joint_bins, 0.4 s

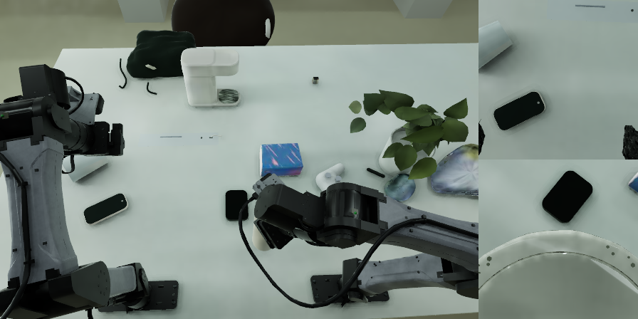R joints 75 67 73 -72 19 33, 118 -54 229, 42 28 -86, 60 -80 3, 63. L joints 12 76 99 -84 5 9, 273 327 307, 48 1 -88, 2 -100 0, 94. Camera -118 35 826, 55 -3 -83, -4 -100 2

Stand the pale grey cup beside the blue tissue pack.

110 139 138 138 117 114 60 128 128 128 128 128 128 255
